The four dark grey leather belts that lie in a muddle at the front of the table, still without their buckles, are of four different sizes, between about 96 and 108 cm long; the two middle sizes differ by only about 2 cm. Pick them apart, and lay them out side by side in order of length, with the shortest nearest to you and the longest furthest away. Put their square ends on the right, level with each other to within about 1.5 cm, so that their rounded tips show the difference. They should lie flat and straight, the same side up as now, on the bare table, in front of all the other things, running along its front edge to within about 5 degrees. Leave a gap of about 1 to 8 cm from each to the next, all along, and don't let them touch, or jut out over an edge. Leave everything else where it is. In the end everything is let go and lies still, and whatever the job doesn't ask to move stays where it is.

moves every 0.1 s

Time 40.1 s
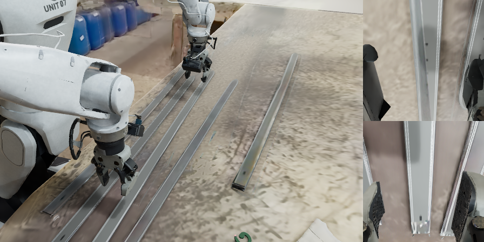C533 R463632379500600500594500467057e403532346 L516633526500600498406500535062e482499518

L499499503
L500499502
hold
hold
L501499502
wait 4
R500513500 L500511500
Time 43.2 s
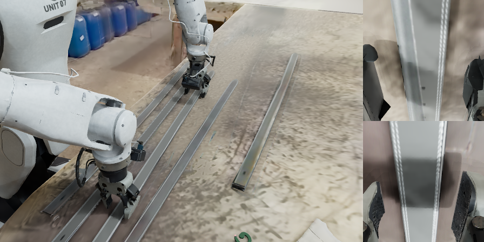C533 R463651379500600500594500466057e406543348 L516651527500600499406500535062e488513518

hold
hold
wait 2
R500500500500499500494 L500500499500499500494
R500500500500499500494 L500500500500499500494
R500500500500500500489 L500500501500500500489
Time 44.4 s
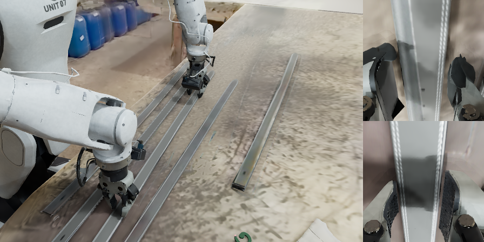C533 R463651379500600500594500467033e407543348 L516651526500600498406501535035e488514518

R500500499500500500489 L500500500500500500489
R500500499500500500489 L500500500500500500489
R500500499500500500490 L500500500500500500489
R500500499500500500494 L500500500500500500490
R499500500500500500494 L500500500500500500494
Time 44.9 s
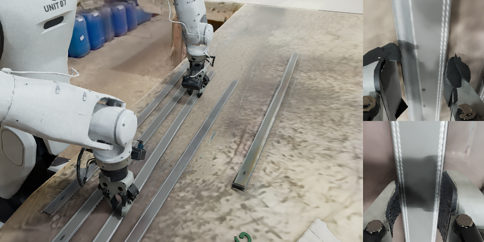C533 R463651379500600501594500467031e406543348 L516651526500600498406501535031e488512518

R499486500500500500491 L500486500500500500490
R500472500 L500472500500500500490
R502457500 L502457499500500499490
R503449499 L503449499
R503467498 L503467500
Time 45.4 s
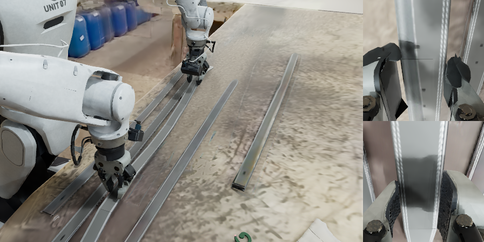C533 R463635380500600501595501467031e403536346 L515635526500600498406500534031e483501519

R503487498e494499497 L503488500
R499499499e496504498
L501499501
L502499501
hold
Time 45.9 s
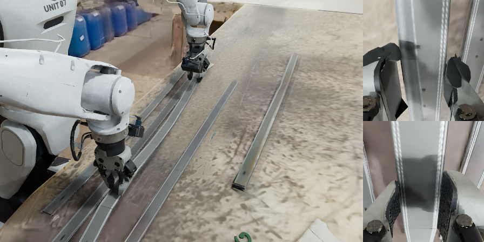C533 R463633379500600501595500467031e402535345 L515634526500600498406501534031e482499519

hold
hold
hold
hold
hold
hold
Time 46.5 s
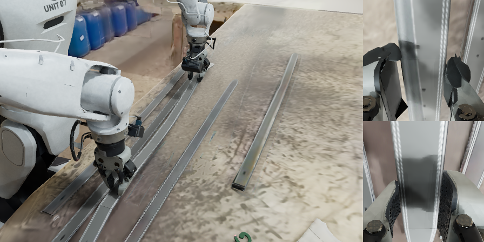C533 R463633379500600501594500467031e403535345 L516634526500600498406501534030e483499519

R509497495 L513497494
R519495490499501500490 L527495488500501500490
R518496492 L524497489
R519496493500502499490 L523498491500502500490
R522496491 L526498489
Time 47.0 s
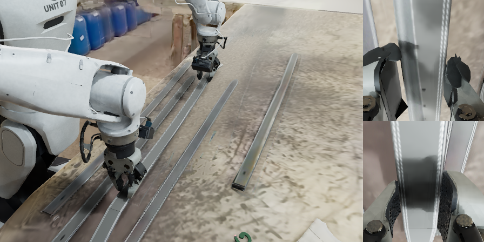C533 R471631375501600501594500465031e406535347 L526631522500600498407500536030e484502516

R526495490499502500490 L534497486
R526497490 L533499486501502499490
R527499489499501500490 L534500486
R527500490500502500490 L533501486500502500490
R526503490 L533505486
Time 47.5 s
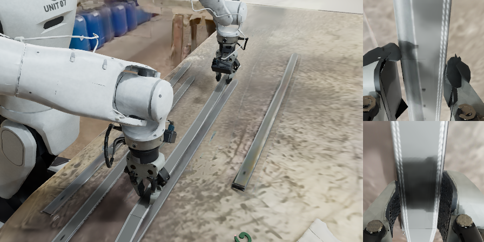C533 R483630370500600501593500463031e413537353 L544630514500600498408501538030e487511512

R526506490500502499490 L532509487500502500490
R525508490 L531510487
R519518494499501500490 L523521491
R513526496 L515529494501501500490
R507528498 L507531498
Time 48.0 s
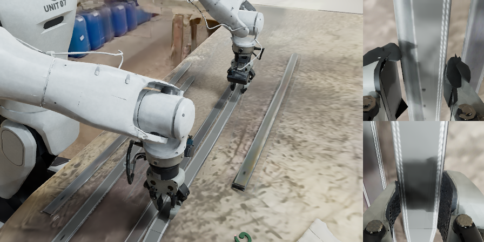C533 R493638366501600501592499461031e420544360 L556638509500600498409501540030e491529509

R505520499 L505522498
R502516500 L501518501
R501515500 L499517501
R500514500 L498516501
R499511500 L498513501
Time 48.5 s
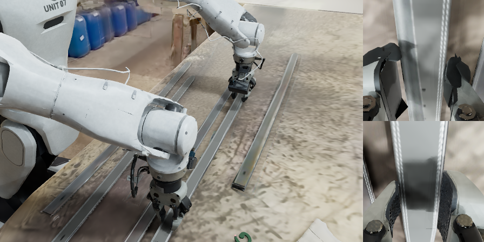C533 R493646365501600501592499461031e422549364 L557646508500600499409501541030e491540509

R500509500 L499510501
R500508500 L498509502
R500507500 L498509502
R500507500e505499506 L498509502
R500507499e505498507 L499508501
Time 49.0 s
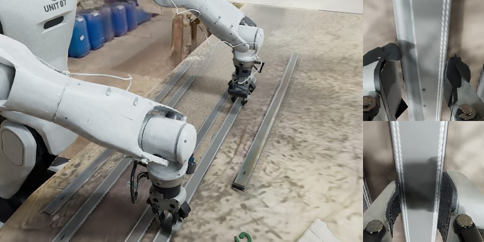C533 R493650366501600502592500461031e423551365 L557649508500600499409501541030e490544509

R501503498 L498506501e498507496
R502500498 L498504501e499503496
R503499501 L499503504
R502499501 L499502504
L498502503
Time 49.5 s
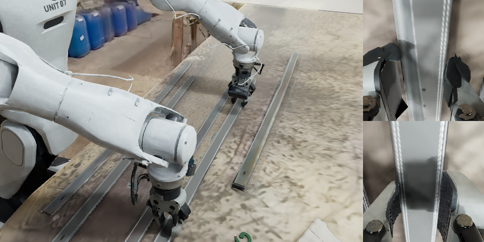C533 R493650365500600501592500461031e424550366 L557650508500600499409501541030e490546508

L498502503
L499501502
hold
hold
hold
hold
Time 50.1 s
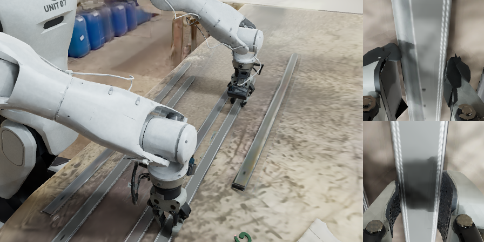C533 R493650365501600500592500461031e424550366 L557651508500600499409500541030e490546509

R500500500500501500535 L501499500500501500535
R500500500500501500535 L501499500500501500535
R501500501501500500525 L500500499499500500525
R501500501501500500507 L498501498499500500507
L499501499
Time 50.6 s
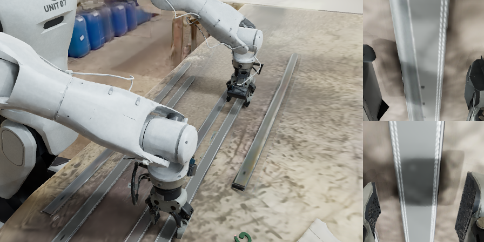C533 R493650365501600500592499461064e424550366 L557651509500600499409501541064e490545509

R500501502 L501499498
R500501502
R497484504 L496485503
R495467506 L494469506
R490466509 L492466514
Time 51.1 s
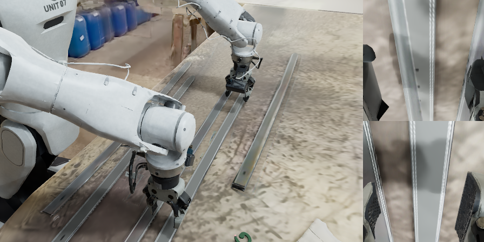C533 R492643368500600501592500461064e422545363 L555644510500600498409501542065e491535508

R483475514 L486476523
R477482520 L480483529
R479486518 L480487529500498500500
R480491516 L480490529
R480494516 L478493530
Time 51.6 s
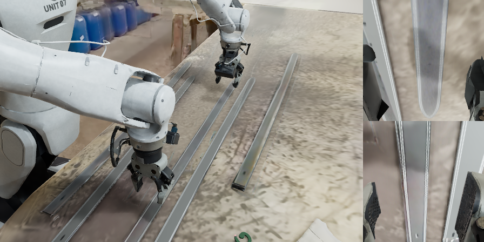C533 R482636378501600501592500461064e416537356 L545637524500600498409501541065e490519513

R487496509 L487495520
R486496510 L487495520500498500500
R481496514 L483495525
R476495519 L478495532
R484496511e492502493 L486496520
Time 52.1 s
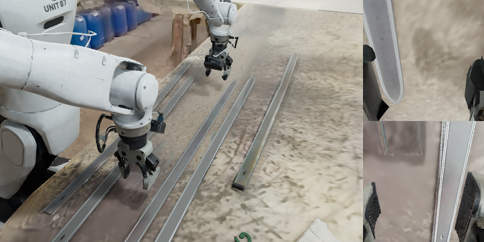C533 R474634387501600500592500461064e413534353 L537636536500600499408501539065e488512519

R485497511e493504494 L487496519500498500500
R482498516 L483496524
R477497521 L478496532
R486497512 L486497520
R487497512 L487497519500498500500
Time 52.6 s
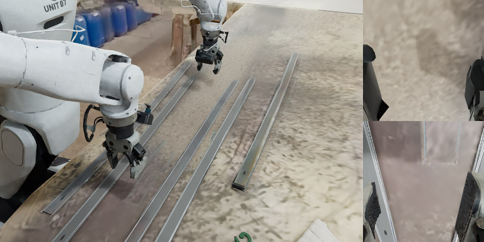C533 R466633395500600500592500461064e411535351 L529634547500600499408501538065e486508524

R483497516 L483497524
R478497521500501500500 L477498531
R486497512 L486498520
R486498512e497505497 L486498519500498500500
R483498516e498506498 L483498524
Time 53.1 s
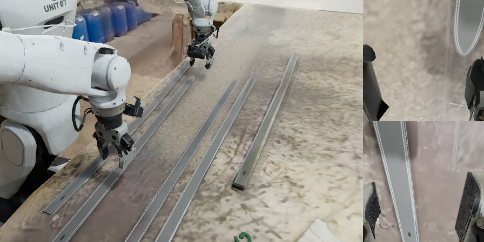C533 R457632403501600500591499459064e411535351 L521633559500600499407501537065e485506529

R477499522 L477499531
R485499514 L486499520
R485499514 L486499520500498500500
R482500519 L483498524
R479500523 L478499529
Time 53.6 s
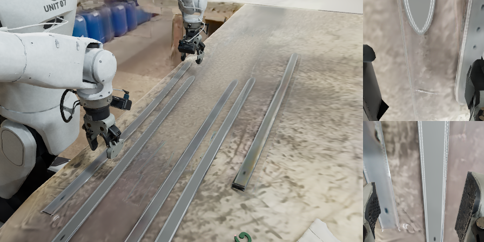C533 R449632411501600500591499459064e411536351 L513633570500600499407500536065e483505534

R485500515 L486499520
R488500512 L489499516
R489500512 L490499515500499499500
R489500512 L489500515
R491500509 L491500512
